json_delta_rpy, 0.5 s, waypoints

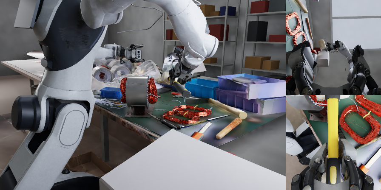R 290 -331 193, 18 68 -71, 80 -52 -30, 22. L 462 109 290, 37 -93 0, 0 0 100, 79. Camera -448 -1048 396, 60 76 -24, 79 -62 0

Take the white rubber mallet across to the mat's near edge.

{"right": {"position": {"x": -60.6, "y": -8.1, "z": -105.6}, "rotation": {"roll": -9.5, "pitch": -12.1, "yaw": 30.5}, "grip": 0.00}, "left": {"position": {"x": 0.1, "y": 0.0, "z": -0.1}, "grip": 0.67}}
